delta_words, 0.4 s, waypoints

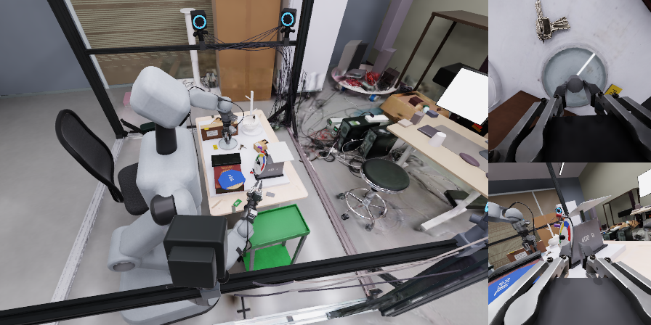R 98 975 819, 32 -13 94, 90 35 -26, 17. L -111 1040 1256, 0 100 0, -65 0 -76, 30. Camera 1070, 1 71 71, 100 -1 0

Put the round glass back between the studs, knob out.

R right 0 tipaway 0 open 1 L right 45 up 98 near 90 tipnear 6 ccw 15 tipright 20 close 30
